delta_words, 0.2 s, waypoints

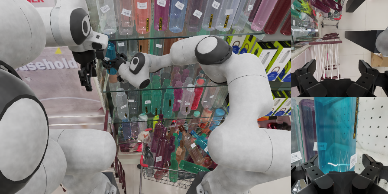R -218 640 924, -66 0 75, -75 2 -66, 85. L -210 487 529, 1 100 -7, 1 -7 -100, 85. Camera 768, 0 74 68, 100 0 0

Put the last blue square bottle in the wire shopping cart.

R right 1 down 15 away 12 tipnear 1 cw 1 tipleft 1 close 45
